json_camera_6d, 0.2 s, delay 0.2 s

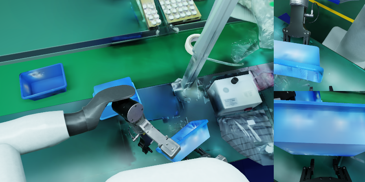R 213 248 784, -55 -47 69, 80 -54 26, 43. L 62 203 745, 36 63 69, -67 69 -28, 39. Camera 833, 0 -44 -90
{"right": {"position": [0.213, 0.248, 0.784], "rotation": [-0.245, -0.697, -0.674, 0.800, -0.538, 0.265], "gripper": 0.043}, "left": {"position": [0.062, 0.203, 0.745], "rotation": [0.649, 0.365, -0.667, -0.671, 0.689, -0.276], "gripper": 0.039}}

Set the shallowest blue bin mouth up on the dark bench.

{"right": {"position": [0.214, 0.248, 0.784], "rotation": [-0.246, -0.697, -0.674, 0.800, -0.538, 0.265], "gripper": 0.044}, "left": {"position": [0.072, 0.215, 0.749], "rotation": [0.659, 0.350, -0.666, -0.658, 0.697, -0.285], "gripper": 0.040}}
